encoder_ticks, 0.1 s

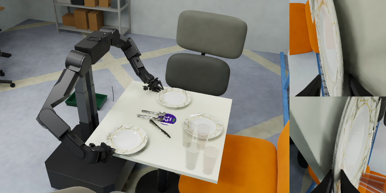R joints 8 58 16 -70 57 -24 -67, 293 -397 23, 27 84 -47, 14 45 88, 10. L joints -1 -57 -47 95 -42 17 -12, 365 297 28, 89 -34 -32, -30 11 -95, 36. Camera 880 -1459 1221, -29 77 -56, 94 35 0
2144,2704,2230,1252,2697,1770,1283,10,2039,1394,1511,3133,1574,2241,1913,36

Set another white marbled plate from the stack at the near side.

2144,2704,2230,1252,2697,1770,1283,0,2042,1395,1516,3130,1575,2243,1906,37
